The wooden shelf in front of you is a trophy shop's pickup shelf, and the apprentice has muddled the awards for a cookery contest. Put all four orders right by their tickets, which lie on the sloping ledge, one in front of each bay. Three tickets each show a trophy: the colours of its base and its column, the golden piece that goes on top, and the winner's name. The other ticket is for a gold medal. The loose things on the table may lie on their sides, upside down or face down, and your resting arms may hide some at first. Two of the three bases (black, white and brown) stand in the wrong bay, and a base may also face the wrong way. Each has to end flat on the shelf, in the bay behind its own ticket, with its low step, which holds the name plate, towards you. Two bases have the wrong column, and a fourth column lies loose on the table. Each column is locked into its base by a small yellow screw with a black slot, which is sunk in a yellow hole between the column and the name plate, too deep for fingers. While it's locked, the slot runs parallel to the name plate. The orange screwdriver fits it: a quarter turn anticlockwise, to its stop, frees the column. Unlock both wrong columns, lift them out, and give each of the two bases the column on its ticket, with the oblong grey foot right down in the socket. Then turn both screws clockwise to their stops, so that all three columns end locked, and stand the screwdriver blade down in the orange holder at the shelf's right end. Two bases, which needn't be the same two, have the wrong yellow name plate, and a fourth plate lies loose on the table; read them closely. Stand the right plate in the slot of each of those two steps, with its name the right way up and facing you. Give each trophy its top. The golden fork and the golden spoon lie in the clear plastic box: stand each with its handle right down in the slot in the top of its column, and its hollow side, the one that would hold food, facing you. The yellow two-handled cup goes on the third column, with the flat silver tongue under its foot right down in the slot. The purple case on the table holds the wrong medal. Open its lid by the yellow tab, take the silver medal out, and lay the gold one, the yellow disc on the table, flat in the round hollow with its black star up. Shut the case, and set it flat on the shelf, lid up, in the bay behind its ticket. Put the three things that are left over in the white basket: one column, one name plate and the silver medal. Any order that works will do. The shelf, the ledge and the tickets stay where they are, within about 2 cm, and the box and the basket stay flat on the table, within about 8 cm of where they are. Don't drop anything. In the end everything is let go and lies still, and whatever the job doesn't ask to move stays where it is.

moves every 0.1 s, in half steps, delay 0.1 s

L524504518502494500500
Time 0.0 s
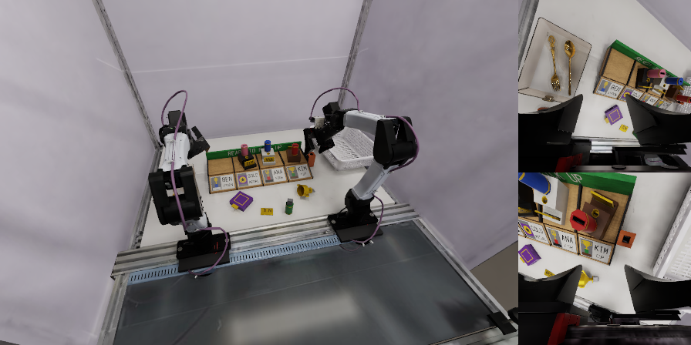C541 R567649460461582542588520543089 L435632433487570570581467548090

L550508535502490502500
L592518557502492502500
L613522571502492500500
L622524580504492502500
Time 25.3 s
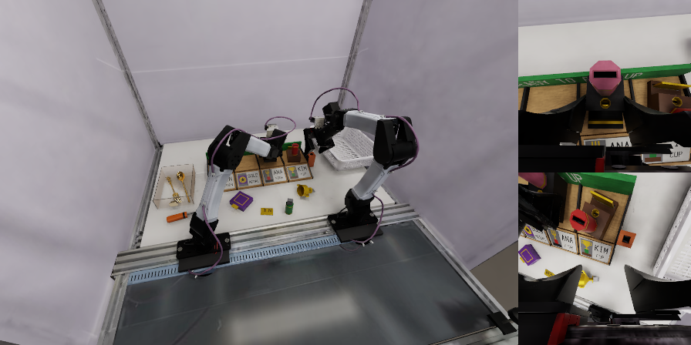C541 R567649460461582542588521543089 L515662480490543590599500511066

L498522498
L498512498
L498510498
L498510498
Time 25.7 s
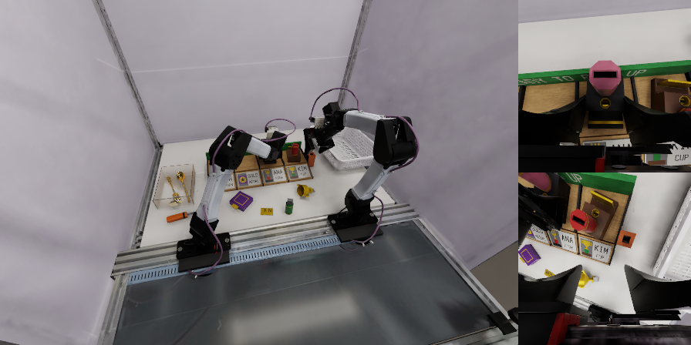C541 R567649460461582542588521543089 L515665480490544589599501511066

L498510496
L500504498
L500504498
L500504498
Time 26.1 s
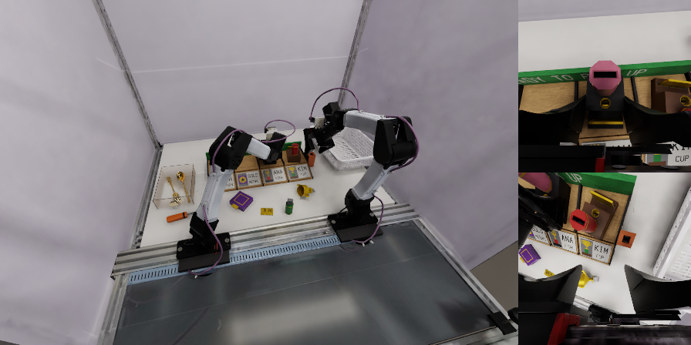C541 R567649460461582542588521543089 L515665480490543590599499511066

L498504498
L500504498
L500504498
L500504498
L500504498
L500504498
L500504498
L500504498
L500504498
L500504498
L500504498
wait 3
L500504498
L498504498
R500500500500500500461 L498502498498502502524
R500500500500500500461 L498502498498500502524
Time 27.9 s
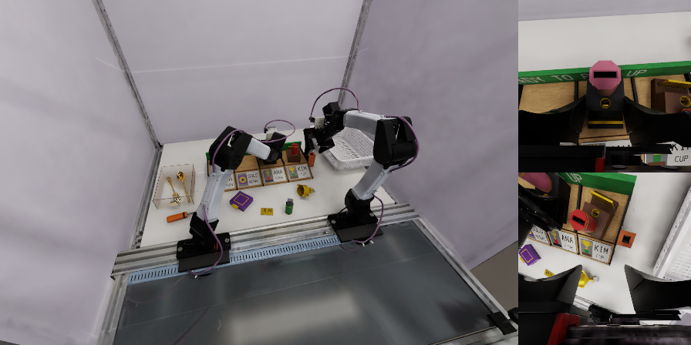C541 R567649460461582542588521543084 L515665480490543590599499511066

R500500500500500500471 L498502498498500502523
L496500498
L498500496
hold
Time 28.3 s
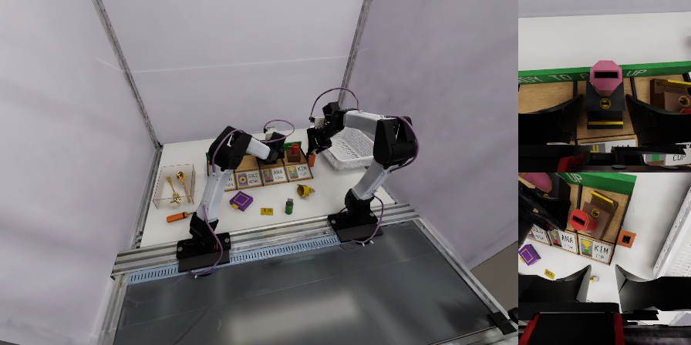C541 R567649460461582542588521543050 L515666480492543590599497511089

hold
hold
hold
L501488472
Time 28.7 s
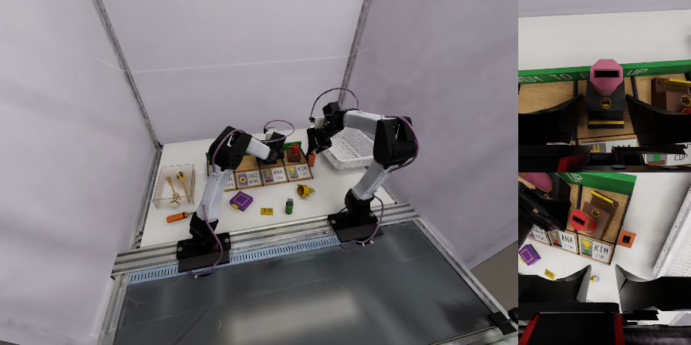C541 R567649460461582542588521543050 L515666480491544589599498511089

L503478445500498504500
L497464428493498507500
L501442426491500509500
R489502507497488488500 L501400448488498505500
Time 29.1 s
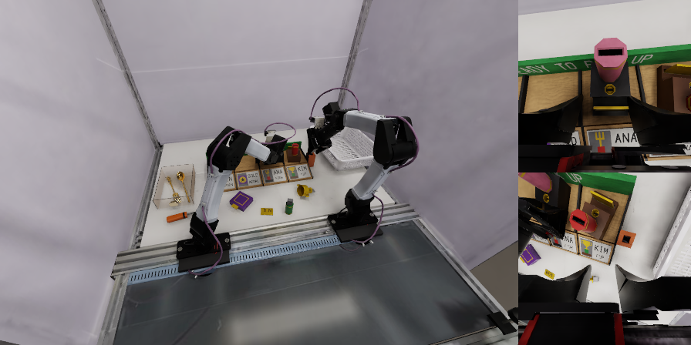C541 R567649460461582542588521543050 L514666473490547588599503510089

R477506512496478476500 L493380465486496505500
R455500531495466466500 L471372469482494500500
R436492542496456462500 L454370462481494494500
R438486544498458464500 L413406428473494495500
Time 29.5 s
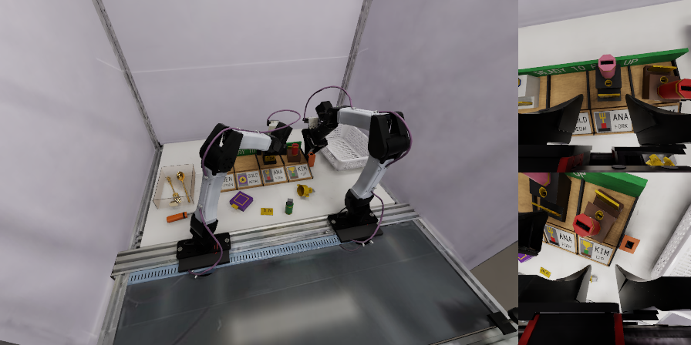C541 R561650463464586535585515551050 L514649467489551585599506509089

R450488539501464466500 L384438407465494493500
R468492525499472472500 L367464390459494494500
R478490518500478478500 L360486379453496495500
R487490511500484484500 L365498375451498495500
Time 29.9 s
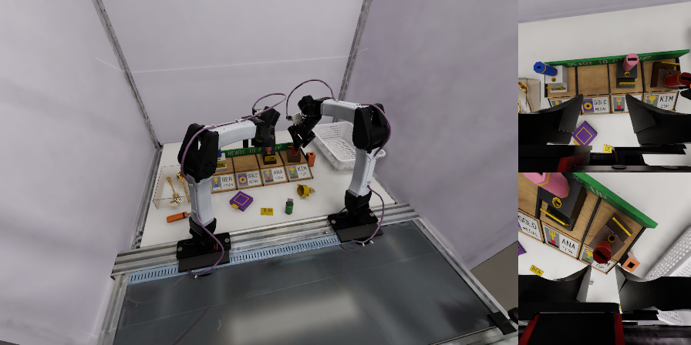C541 R552649470469591529576505565050 L497634456487560579599505513089

R492492505501490488500 L369502374451500495500
R496494500501492492500 L374498378453502493500
R498494498501494494500 L378494381457506492500
R498494500501496494500 L380496383465510493500
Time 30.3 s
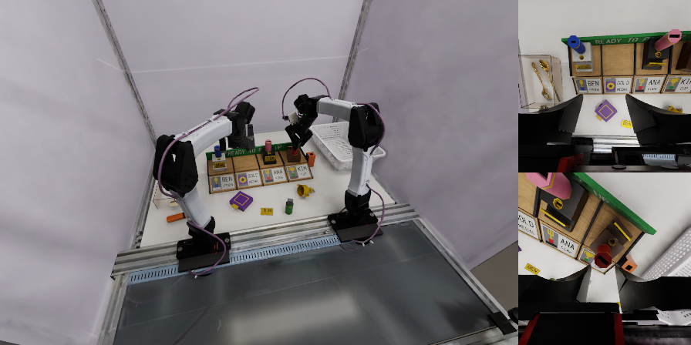C541 R550649471471592527573502568050 L475630440486573567599504517089

R498492500502496496500 L384504383473512493500
R498492502 L388512382479514494500
R496492502 L393512390483516494500
R496494502 L406512405487514493500
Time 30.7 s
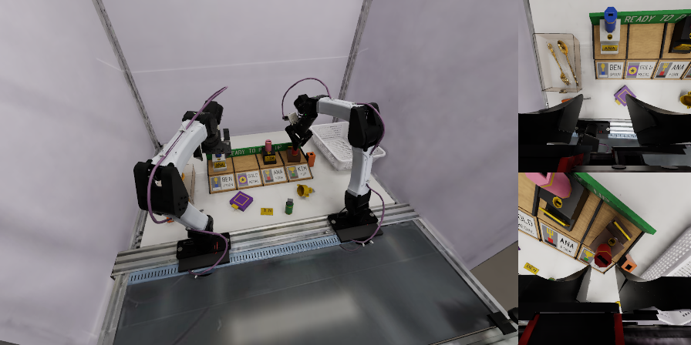C541 R550649471472592527573502569050 L453627424487579560598502519089

R498496500 L420514419489514493500
L444514439491514493500
L459514454493514493500
L477512472495512492500
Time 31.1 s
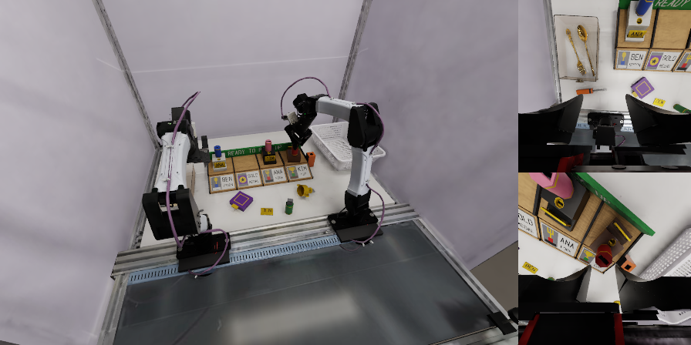C541 R550648471473592527572501570050 L436627411484580558597503523089

L486510481495510492500
L501510494497510492500
L508508499497510492500
L513508505499508492500
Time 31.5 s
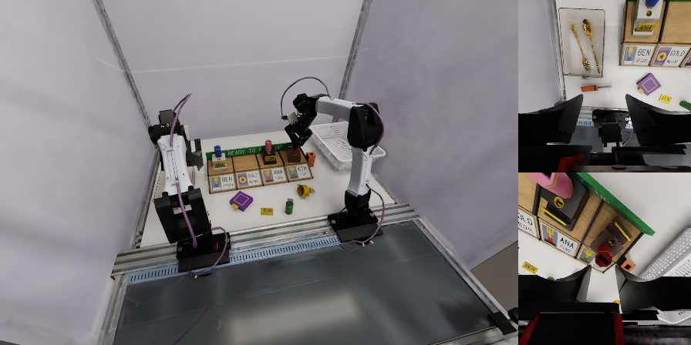C541 R550648471473592527572500570050 L432627407485581557598503522089

L513506505499506492500
L511506505499504494500
L511506505499504494500
L508506503499504494500
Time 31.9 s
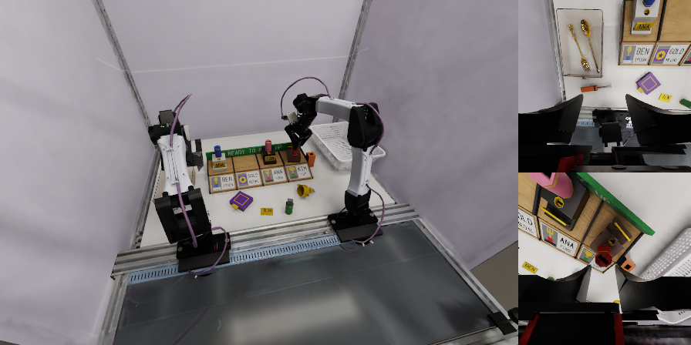C541 R550648471473592527572500570050 L432627407487581557598502520089

L506506503499502494500
L504504504
L500504502
hold
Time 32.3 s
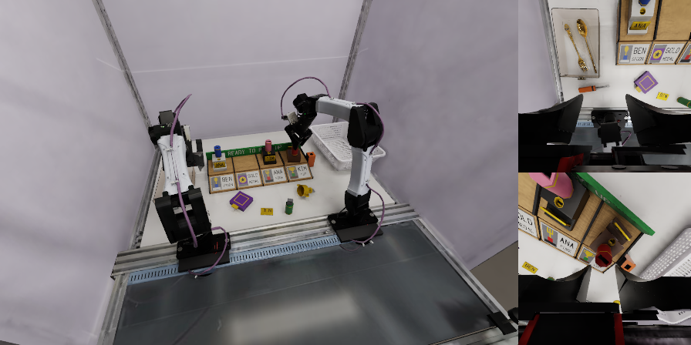C541 R550648471473592527572500570050 L433628407490581557598500518089

hold
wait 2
R493516511500502498500
R486532521
R482544524
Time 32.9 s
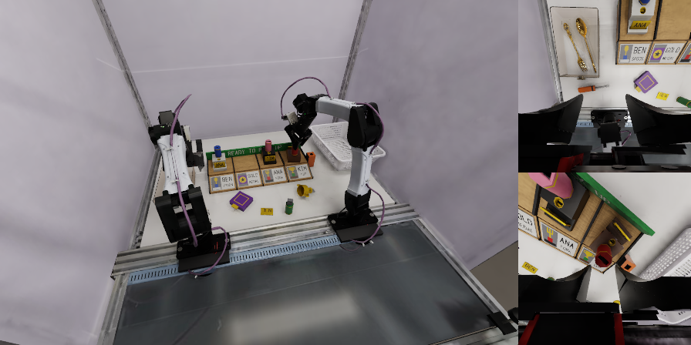C541 R550649472473593527572501570050 L433628407490582557598499518089

R482548522
R483538516
R485534510502500500500
R490532499
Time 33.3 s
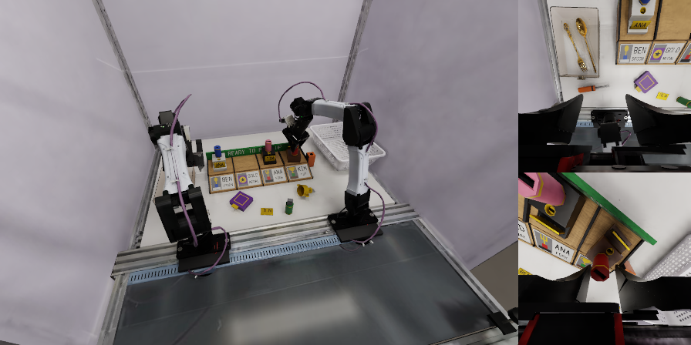C541 R548654475474593527572500570050 L433628407490582557598499519089

R493530493
R497522490
R499518490
R499518490
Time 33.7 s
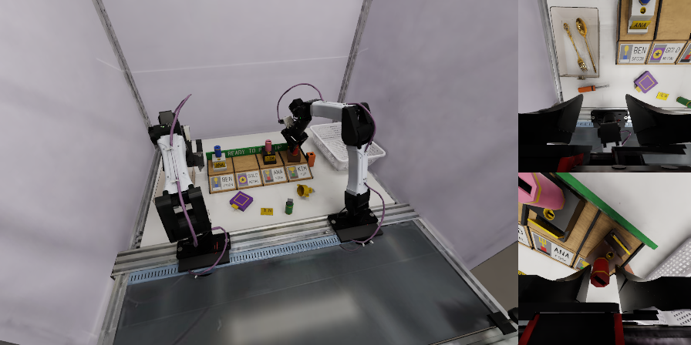C541 R547656476474592527572500570050 L433628407490582557598499519089

R499518490
R499514490
R499508494
hold
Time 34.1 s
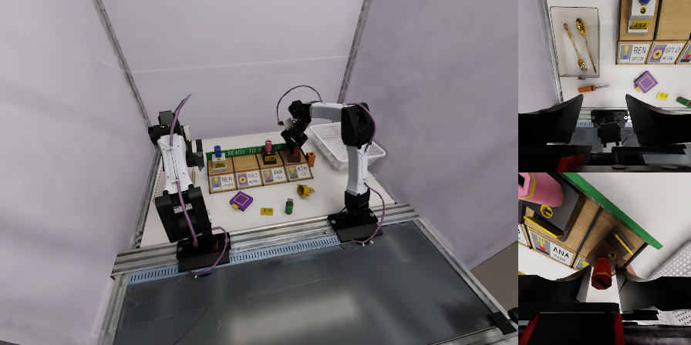C541 R547657475474593526572500570050 L433628407490582557598499519089

hold
hold
hold
R502500498500500500460
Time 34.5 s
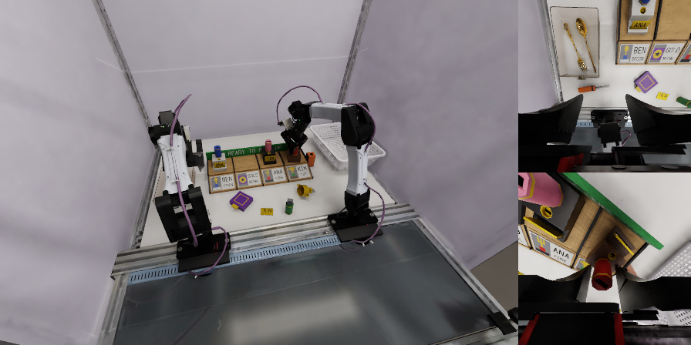C541 R547658475474593526572500569050 L433628407490582557598499519089

R502500498500500500460
R502500498500500500460
R502498500500500500469
R502498500500500500469
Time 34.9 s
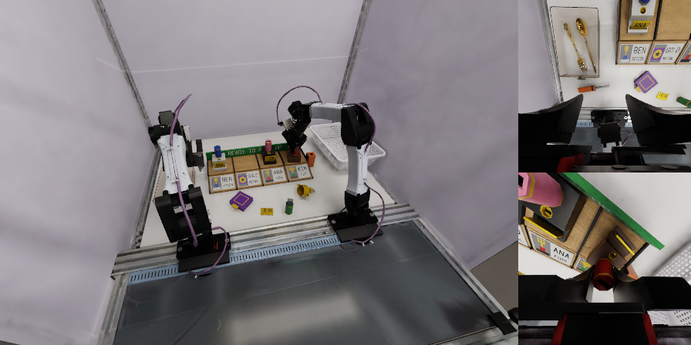C541 R547658475474593526572500569032 L433628407490582557598499519089

R502498500500500500469
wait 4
R505480493498500498490
R509458487496500496490
R509438487496504496490
R507418491496508496490
R504416500498528498490
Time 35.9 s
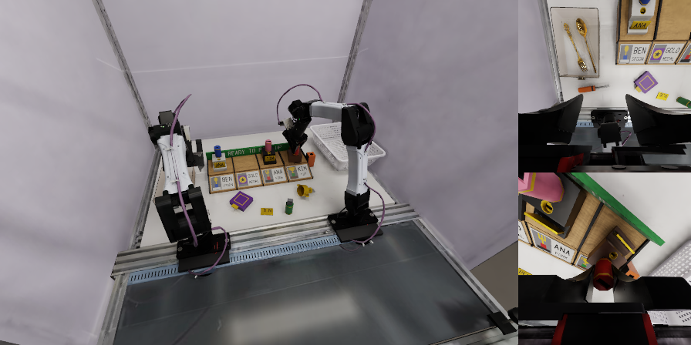C541 R548655473476594524572501569032 L433628407490582557598499519089

R499422508498544500490
R499440506494568499490
R496456502488584497490
R493460507490596497490
